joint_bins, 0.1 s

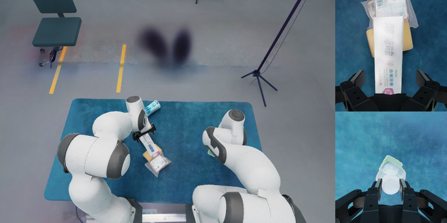R joints -6 -29 -8 -167 -5 138 35, 315 -323 180, 0 0 -100, -100 -2 0, 29. L joints -34 6 17 -143 -18 136 104, 392 99 106, -24 -12 -96, -47 88 1, 85. Camera -94 -2 1265, 50 -3 -87, -4 -100 1

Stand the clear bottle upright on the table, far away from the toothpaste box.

128 131 128 127 128 132 128 0 128 129 127 129 127 128 128 255
